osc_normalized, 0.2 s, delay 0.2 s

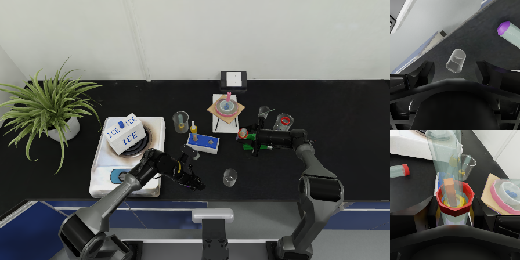R 424 -164 186, 38 83 -41, 91 -26 33, 38. L 214 32 208, 7 -48 -87, 67 67 -32, 61. Camera -117 17 998, 57 1 -82, 0 -100 -2

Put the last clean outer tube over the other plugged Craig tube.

[0.116, -0.086, -0.074, 0.077, 0.140, -0.160, 1.00, 0.025, 0.017, -0.050, 0.160, -0.139, -0.187, -0.45]
